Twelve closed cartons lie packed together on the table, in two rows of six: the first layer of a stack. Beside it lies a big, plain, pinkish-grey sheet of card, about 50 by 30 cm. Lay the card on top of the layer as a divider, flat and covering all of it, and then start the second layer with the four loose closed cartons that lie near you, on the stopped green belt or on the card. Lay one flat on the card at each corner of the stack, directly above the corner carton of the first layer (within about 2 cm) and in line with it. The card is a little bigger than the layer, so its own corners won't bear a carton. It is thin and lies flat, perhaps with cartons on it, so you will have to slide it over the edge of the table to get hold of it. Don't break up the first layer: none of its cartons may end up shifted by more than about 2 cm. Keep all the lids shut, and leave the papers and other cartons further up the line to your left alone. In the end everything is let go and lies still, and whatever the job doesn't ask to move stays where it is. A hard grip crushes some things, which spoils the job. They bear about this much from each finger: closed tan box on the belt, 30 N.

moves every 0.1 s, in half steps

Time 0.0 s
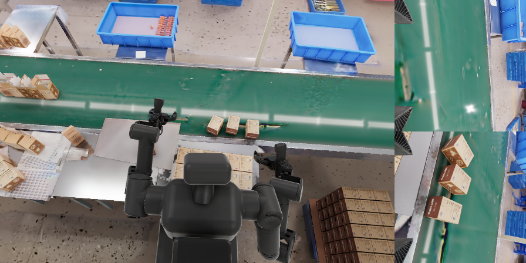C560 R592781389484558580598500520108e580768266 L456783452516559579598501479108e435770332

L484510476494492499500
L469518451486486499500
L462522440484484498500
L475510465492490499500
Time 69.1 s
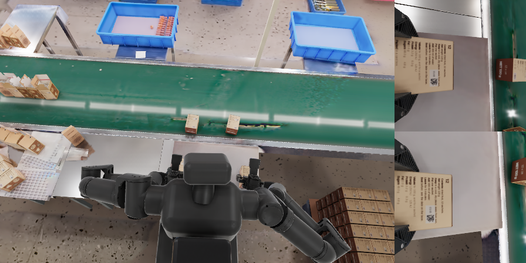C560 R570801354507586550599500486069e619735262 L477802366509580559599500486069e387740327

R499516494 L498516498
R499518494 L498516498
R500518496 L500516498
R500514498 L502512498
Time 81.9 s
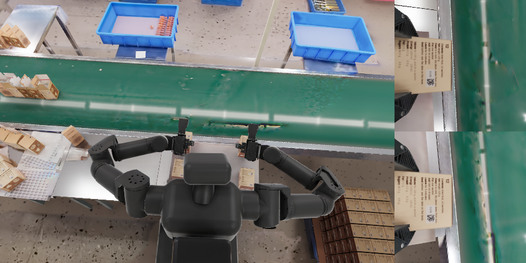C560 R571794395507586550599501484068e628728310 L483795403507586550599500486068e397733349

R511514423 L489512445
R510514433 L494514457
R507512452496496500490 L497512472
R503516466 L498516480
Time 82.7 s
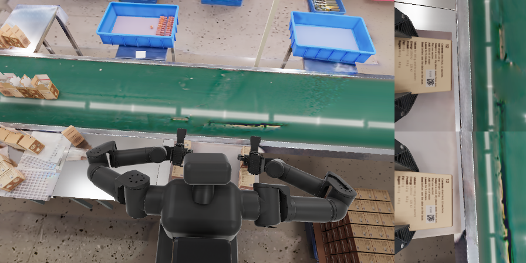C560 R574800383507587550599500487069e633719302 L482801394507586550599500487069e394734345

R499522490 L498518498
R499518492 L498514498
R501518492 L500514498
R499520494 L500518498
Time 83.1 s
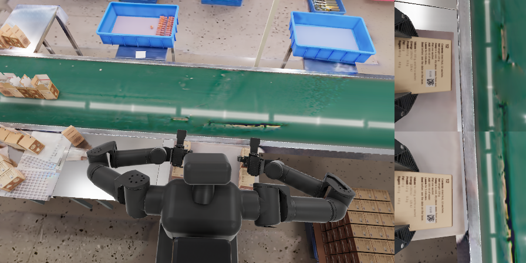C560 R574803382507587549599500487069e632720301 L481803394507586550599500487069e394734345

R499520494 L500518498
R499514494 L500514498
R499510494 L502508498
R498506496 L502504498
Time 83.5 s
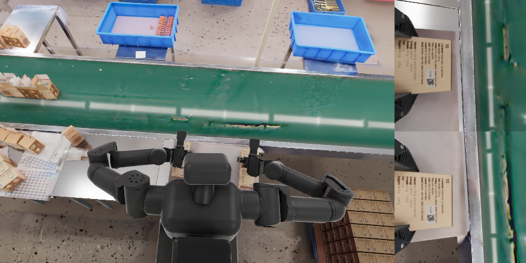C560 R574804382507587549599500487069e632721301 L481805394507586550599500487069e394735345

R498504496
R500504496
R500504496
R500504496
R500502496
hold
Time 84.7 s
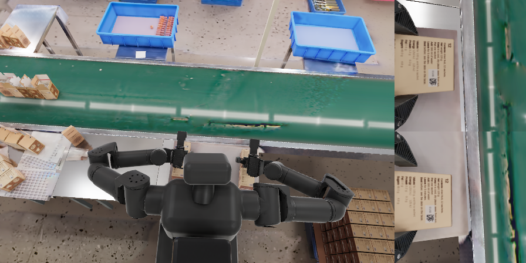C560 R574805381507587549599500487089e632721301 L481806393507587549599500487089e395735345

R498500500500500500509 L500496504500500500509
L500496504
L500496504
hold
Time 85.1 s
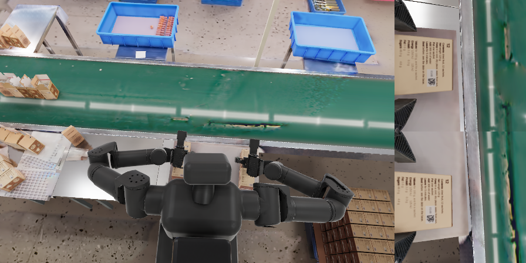C560 R574805381507587549599500487094e632721301 L481805394507587549599500487094e394734345

hold
R502458500 L498460500
R502418502 L498418502
R514410517504500498514 L495412514504500498514
R520430522504500498514 L488430519504500498514
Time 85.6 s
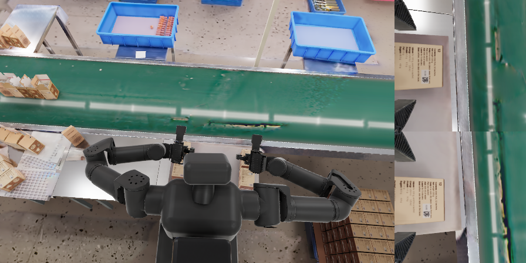C560 R574793381506588548599500486100e634713301 L480793394507587549599500487099e392729346

R543442530504500498512 L465444531502500500512
R558442542504500498506 L449444547502500500505
R583438554 L432440562
R587434559 L425438569
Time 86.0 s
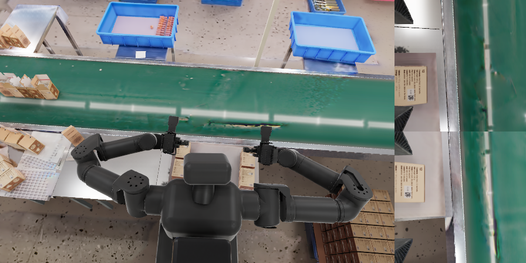C560 R585783388505588548599501488108e635701299 L470782402507587548599500486108e387720343

R595432561 L423434573
R593432561 L423436571
R558456540 L451458546
R522478520 L480482518
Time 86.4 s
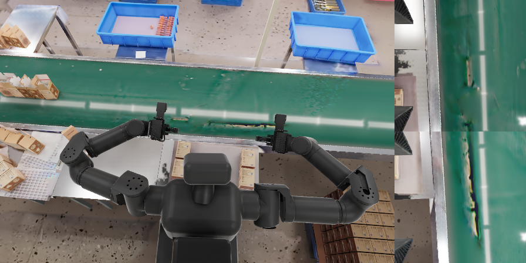C560 R599773397507587549599500487108e635695298 L459772413506586550599500487108e383713340

R502496502
R502498502
R502498502
R504498502
R504498502
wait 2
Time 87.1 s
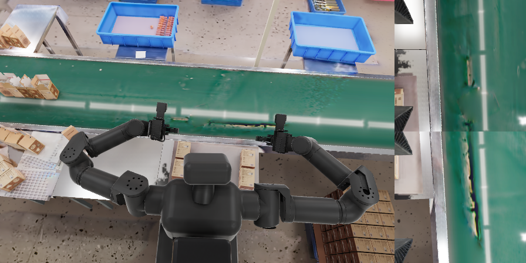C560 R599773397507587549599500486108e635695298 L459772413507587550599500487108e383713340

hold
hold
hold
hold
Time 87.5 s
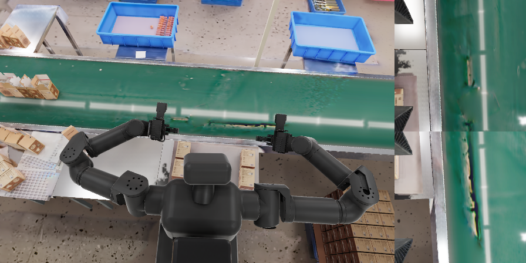C560 R599773397507587549599500486108e635695298 L459773413507587550599500487108e383713340

hold
hold
hold
hold
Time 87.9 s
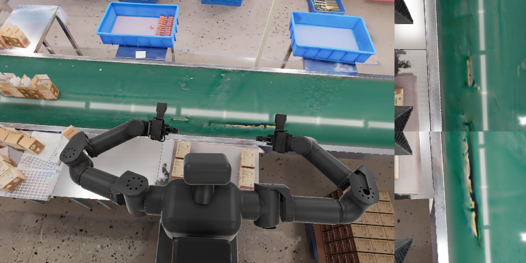C560 R599773397507587549599500486108e635695298 L459773413507587550599500487108e383713340

hold
hold
hold
hold
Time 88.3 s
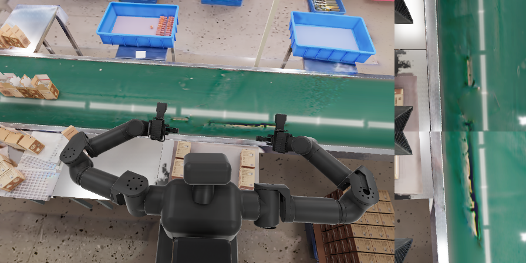C560 R599773397507587549599500486108e635695298 L459773413507587550599500487108e383713340

done
